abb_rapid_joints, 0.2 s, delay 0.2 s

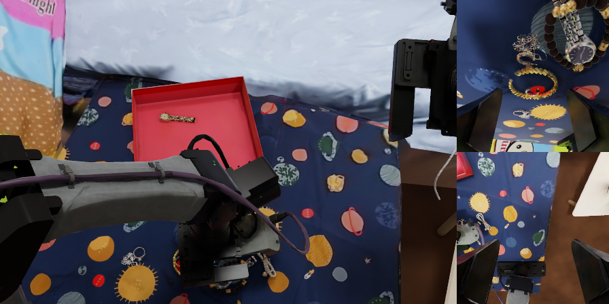R joints -12 84 110 -87 -5 -11, 274 -279 306, 49 0 -87, 0 -100 1, 87. L joints -52 104 66 -52 0 24, 185 20 22, 0 1 -100, -97 -24 0, 79. Camera -47 -71 708, 55 7 -83, 12 -99 0
T_ROB_R: MoveAbsJ [-12.0,84.4,110.0,-86.5,-5.4,-10.9], vmax, fine, tool0;
T_ROB_R: g_MoveTo 87.0;
T_ROB_L: MoveAbsJ [-52.1,104.2,65.7,-52.1,-0.4,24.3], vmax, fine, tool0;
T_ROB_L: g_MoveTo 78.5;

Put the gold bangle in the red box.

T_ROB_L: MoveAbsJ [-52.1,106.4,64.9,-49.2,-0.3,24.4], vmax, fine, tool0;
T_ROB_L: g_MoveTo 78.8;
